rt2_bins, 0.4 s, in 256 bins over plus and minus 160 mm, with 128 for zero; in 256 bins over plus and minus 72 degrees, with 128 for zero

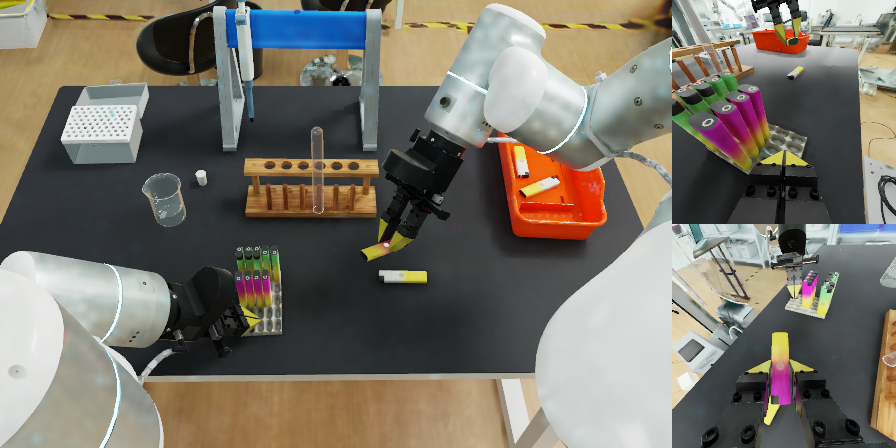R 651 -83 95, -48 45 -75, 82 53 -21, 21. L 550 138 20, 31 -64 -71, -91 -43 -1, 0. Camera 66 24 859, 63 -2 -78, -2 -100 1

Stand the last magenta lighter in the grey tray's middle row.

0 111 140 137 121 145 92 229 128 128 128 128 128 128 255
